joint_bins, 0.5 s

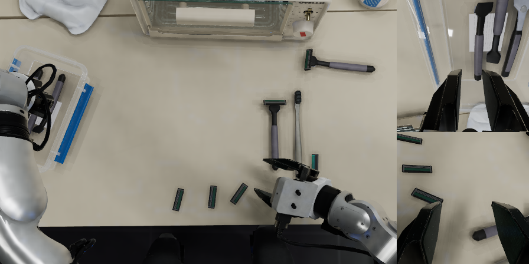R joints -5 -76 28 -35 31 3 19, 208 -84 49, 40 75 -53, 92 -30 26, 47. L joints -110 55 -134 54 99 -51 62, 340 276 73, 12 -8 -99, 40 92 -3, 20. Camera 150 -6 842, 17 4 -99, -2 -100 -4

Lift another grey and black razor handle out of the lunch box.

150 136 135 103 149 153 86 151 149 129 140 127 116 138 106 58
